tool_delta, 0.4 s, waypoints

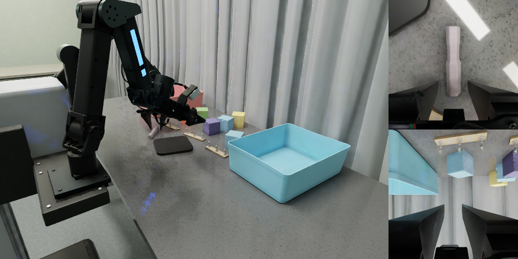R 22 314 838, 80 46 40, -45 1 89, 24. L -183 451 1096, -1 100 -1, -98 -1 19, 47. Camera 470, 0 39 92, 100 1 0

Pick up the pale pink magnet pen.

R500500500500500500499 L500500502501500500457
